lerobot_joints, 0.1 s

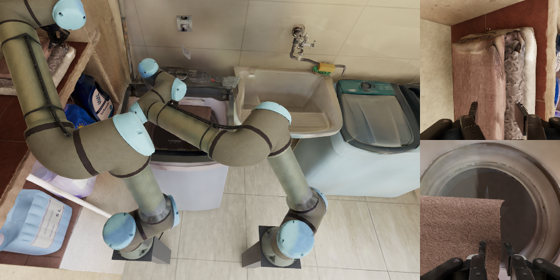R joints -34 -130 -61 -80 81 57, 572 220 163, 12 -9 -99, 1 100 -9, 25. L joints -62 -101 -58 -91 122 216, 545 603 553, 1 60 -80, -3 -80 -60, 50. Camera -138 5 1059, 53 0 -85, 4 -100 2
{"right_j1.pos": -34.1, "right_j2.pos": -130.0, "right_j3.pos": -60.7, "right_j4.pos": -80.2, "right_j5.pos": 80.7, "right_j6.pos": 56.7, "right_grip.pos": 28, "left_j1.pos": -62.2, "left_j2.pos": -101.4, "left_j3.pos": -57.5, "left_j4.pos": -90.8, "left_j5.pos": 122.3, "left_j6.pos": 216.4, "left_grip.pos": 57}

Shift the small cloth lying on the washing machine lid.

{"right_j1.pos": -34.0, "right_j2.pos": -129.9, "right_j3.pos": -60.0, "right_j4.pos": -80.8, "right_j5.pos": 80.7, "right_j6.pos": 56.7, "right_grip.pos": 57, "left_j1.pos": -62.2, "left_j2.pos": -101.4, "left_j3.pos": -57.5, "left_j4.pos": -90.8, "left_j5.pos": 122.3, "left_j6.pos": 216.4, "left_grip.pos": 57}
